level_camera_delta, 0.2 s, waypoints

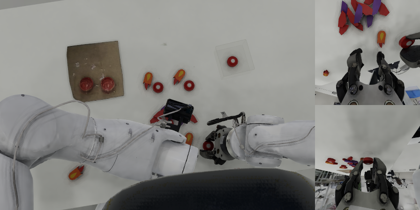R 137 1047 73, -34 94 3, -9 0 -100, 28. L 40 1046 66, 6 99 15, 95 -1 -30, 40. Camera 1088, 0 98 17, 100 0 0

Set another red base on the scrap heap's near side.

R484521499500500500472 L435494488488514505502
